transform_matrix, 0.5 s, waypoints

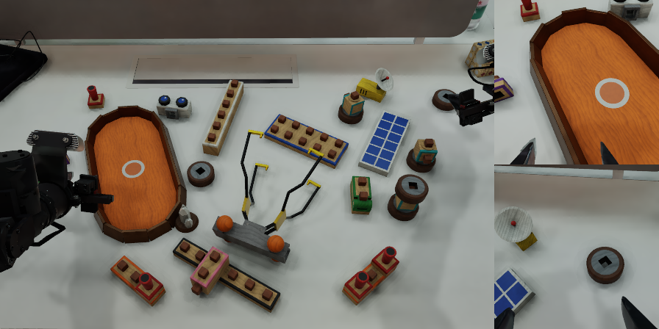R 609 -405 114, 80 25 -55, 31 -95 1, 73. L 446 296 83, 82 -9 -57, -13 -99 -3, 44. Camera -1 3 698, 61 1 -79, 0 -100 -2
right matrix: 0.523 0.306 0.796 0.609 0.173 -0.952 0.253 -0.405 0.835 0.005 -0.551 0.114; gripper: 0.073
left matrix: 0.561 -0.127 0.818 0.446 -0.093 -0.992 -0.090 0.296 0.823 -0.025 -0.568 0.083; gripper: 0.044

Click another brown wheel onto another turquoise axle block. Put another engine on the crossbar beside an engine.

right matrix: 0.477 0.309 0.823 0.654 0.161 -0.951 0.264 -0.432 0.864 0.007 -0.503 0.040; gripper: 0.074
left matrix: 0.504 0.078 0.860 0.652 0.038 -0.997 0.068 0.339 0.863 -0.001 -0.506 0.067; gripper: 0.043
